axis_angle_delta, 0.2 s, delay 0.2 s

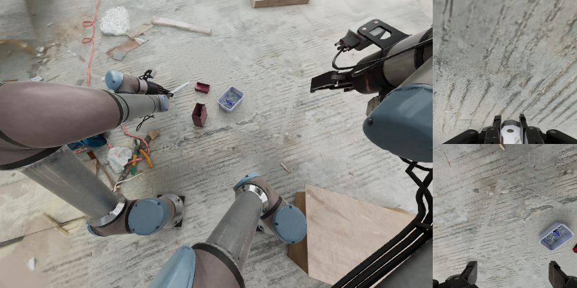R 378 -298 429, 49 -1 -87, -2 100 -2, 87. L 641 317 71, 45 -45 -78, 71 70 0, 25. Camera 79 -3 754, 34 4 -94, 5 -100 -2

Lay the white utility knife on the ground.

left position: -0.2 0.2 -0.2; rotation: -0.55 -0.77 0.33 0.8; gripper: 0.0
